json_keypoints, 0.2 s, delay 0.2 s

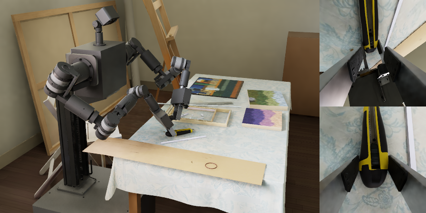R 401 24 22, 39 35 -85, 67 -74 0, 46. L 415 63 94, -5 -48 -87, 64 -68 34, 36. Camera 951 -1677 823, -32 88 -34, 94 34 0
{"right": {"points": [354.6, -17.9, 124.0, 379.0, 48.5, 21.6, 423.3, -0.8, 21.6]}, "left": {"points": [421.3, 121.1, 199.3, 433.1, 44.0, 104.0, 397.1, 82.1, 85.0]}}

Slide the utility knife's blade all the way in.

{"right": {"points": [354.5, -18.4, 122.2, 393.6, 31.0, 19.5, 407.7, 15.2, 19.5]}, "left": {"points": [421.0, 130.7, 212.9, 433.0, 53.5, 117.6, 396.9, 91.8, 98.5]}}
